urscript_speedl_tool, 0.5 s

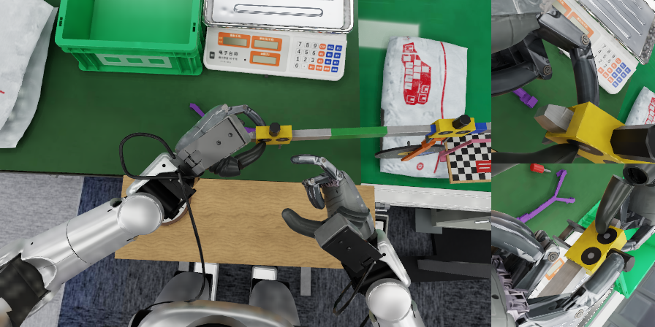R 69 560 85, -98 10 18, 18 -1 98, 65, tips 76 115 123, 70 163 133, 26 100 80, 22 99 84, 8 124 87. L 29 613 174, 94 33 3, 3 0 -100, 18, tips 38 -136 107, 22 -135 145, -11 -109 87, -17 -112 85, -26 -133 88. Camera 908, 0 98 20, 100 0 0

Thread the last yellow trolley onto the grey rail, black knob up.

speedl(in_tool([0.000, 0.000, 0.000, 0.00, 0.00, 0.00]), a=5) # right
rq_move(83) # right
set_thumb([0.000, 0.000, 0.000]) # right
set_index([0.000, 0.000, 0.000]) # right
set_middle([0.000, 0.000, 0.000]) # right
set_ring([0.000, 0.000, 0.000]) # right
set_little([0.000, 0.000, 0.000]) # right
speedl(in_tool([0.007, 0.000, 0.020, 0.00, 0.00, 0.00]), a=5) # left
rq_move(255) # left
set_thumb([0.000, 0.000, 0.000]) # left
set_index([0.000, 0.000, 0.000]) # left
set_middle([0.000, 0.000, 0.000]) # left
set_ring([0.000, 0.000, 0.000]) # left
set_little([0.000, 0.000, 0.000]) # left
